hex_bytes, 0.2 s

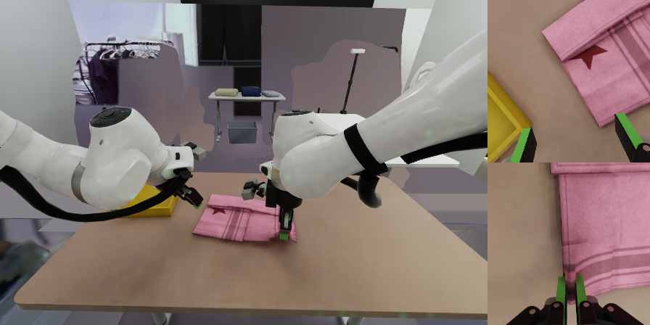R 123 441 434, 2 100 0, 20 0 98, 12. L -166 388 511, 18 87 45, 85 10 -52, 87. Camera 498, 1 45 89, 100 -2 0

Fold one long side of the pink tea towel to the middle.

7118385768026DE7E1FF280080080080080080001B
